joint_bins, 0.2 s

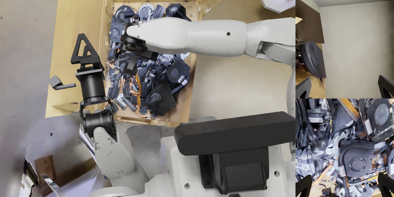R joints -60 -17 89 94 32 -16 91, 452 100 138, 1 -12 -99, 48 87 -10, 90. L joints -24 -9 8 -154 88 12 -40, 410 251 456, 100 5 -3, 4 -8 100, 89. Camera 178 121 1222, 9 -1 -100, -15 -99 0

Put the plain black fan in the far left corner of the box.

115 125 140 141 97 125 134 255 128 128 128 128 128 128 128 252
